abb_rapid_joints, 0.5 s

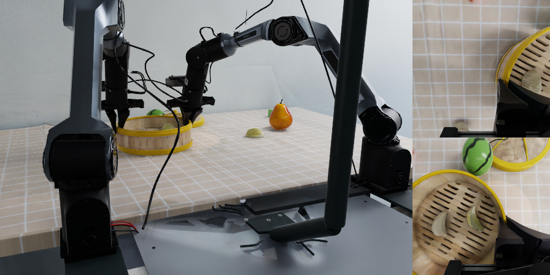R joints 35 130 -108 -16 51 39, 474 -37 55, 41 2 -91, 6 -100 1, 8. L joints -16 120 -96 5 55 -21, 463 175 57, 25 0 -97, 4 -100 1, 8. Camera -547 330 293, 89 -37 -25, -39 -92 0
T_ROB_R: MoveAbsJ [34.5,130.1,-107.6,-16.2,51.1,38.7], vmax, fine, tool0;
T_ROB_R: g_MoveTo 8.2;
T_ROB_L: MoveAbsJ [-16.0,120.0,-95.7,4.7,54.5,-21.3], vmax, fine, tool0;
T_ROB_L: g_MoveTo 8.1;

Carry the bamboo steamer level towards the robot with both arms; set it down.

T_ROB_R: MoveAbsJ [34.5,128.0,-114.9,-14.1,60.6,36.0], vmax, fine, tool0;
T_ROB_R: g_MoveTo 0.0;
T_ROB_L: MoveAbsJ [-16.1,118.3,-103.8,4.5,64.9,-21.0], vmax, fine, tool0;
T_ROB_L: g_MoveTo 0.0;
